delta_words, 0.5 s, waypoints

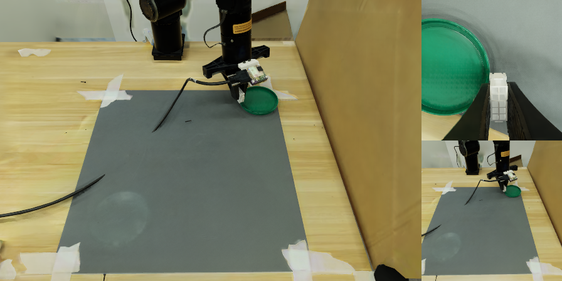R 64 415 445, 11 98 -19, -88 1 -47, 10. Camera 458, 1 80 60, 100 -1 0

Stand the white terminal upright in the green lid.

R right 35 down 3 away 5 tipnear 1 ccw 1 close 10
